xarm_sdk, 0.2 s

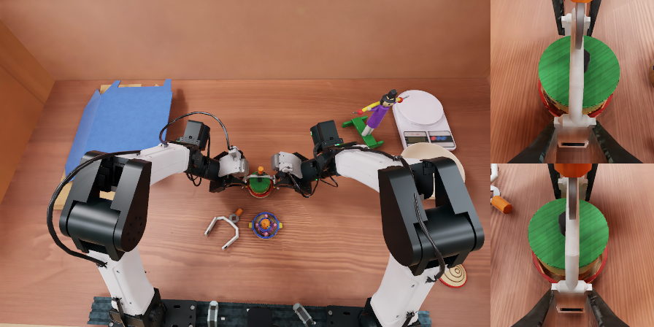R 345 -46 44, 1 73 -69, 100 -1 0, 22. L 345 54 46, 0 -76 -65, -100 1 0, 22. Camera 49 6 752, 44 5 -90, 3 -100 -4
right.set_servo_cartesian([344.7, -46.4, 44.0, 179.6, -46.5, 89.9])
right.set_gripper_position(206)
left.set_servo_cartesian([345.2, 53.6, 45.7, -179.6, -49.4, -90.7])
left.set_gripper_position(207)

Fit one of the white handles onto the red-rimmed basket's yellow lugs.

right.set_servo_cartesian([342.4, -46.4, 41.8, 180.0, -46.4, 89.8])
right.set_gripper_position(104)
left.set_servo_cartesian([343.0, 53.5, 42.7, -180.8, -48.7, -89.6])
left.set_gripper_position(110)
